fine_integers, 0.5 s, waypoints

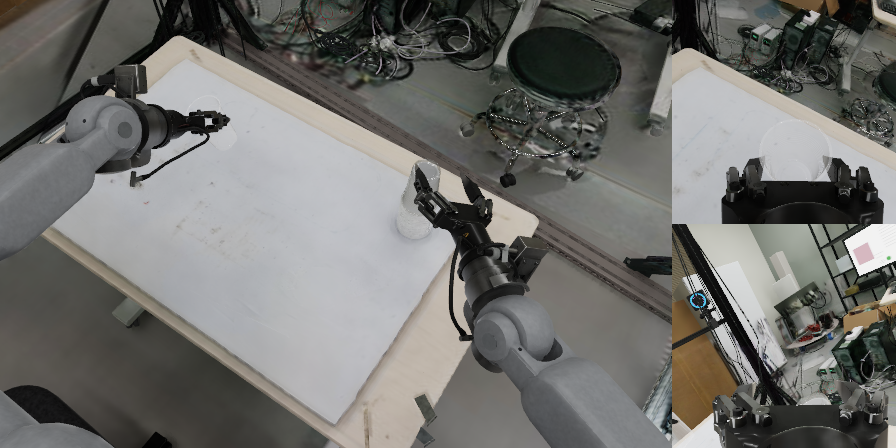R 648 201 259, 68 72 -12, 62 -66 -42, 87. L 567 625 190, 73 12 -68, 39 -88 27, 65. Camera 92 27 1004, 44 29 -85, 56 -83 0
64814,20051,25894,-18714,-3574,-13627,8679,56686,62479,19024,27030,7315,12250,6517

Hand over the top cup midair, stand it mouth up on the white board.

64228,19454,23037,-19035,-6920,-15373,8774,52038,76781,12902,29850,9308,10622,6332
